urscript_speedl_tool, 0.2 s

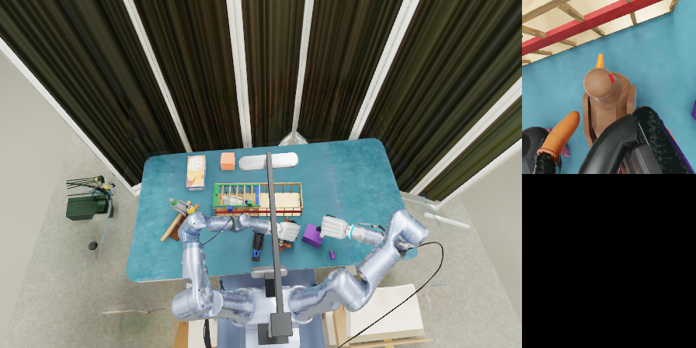R 282 1207 425, 2 100 0, -99 2 15, 66, tips -43 82 127, -59 137 143, -43 77 79, -57 76 66, -73 78 57. L 87 1293 446, -20 95 24, 93 26 -26, 64, tips 17 83 131, 34 142 143, 30 84 80, 44 81 69, 59 84 56. Camera 1354, -2 86 51, 100 2 0

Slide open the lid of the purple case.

speedl(in_tool([0.000, 0.000, 0.000, 0.00, 0.00, 0.00]), a=5) # right
rq_move(75) # right
set_thumb([0.000, 0.000, 0.000]) # right
set_index([0.000, 0.000, 0.000]) # right
set_middle([0.000, 0.000, 0.000]) # right
set_ring([0.000, 0.000, 0.000]) # right
set_little([0.000, 0.000, 0.000]) # right
speedl(in_tool([0.004, -0.003, -0.010, 0.00, 0.01, 0.01]), a=5) # left
rq_move(76) # left
set_thumb([0.001, -0.005, 0.004]) # left
set_index([-0.001, 0.005, 0.000]) # left
set_middle([0.000, 0.000, 0.000]) # left
set_ring([0.000, 0.000, 0.000]) # left
set_little([0.000, 0.000, 0.000]) # left
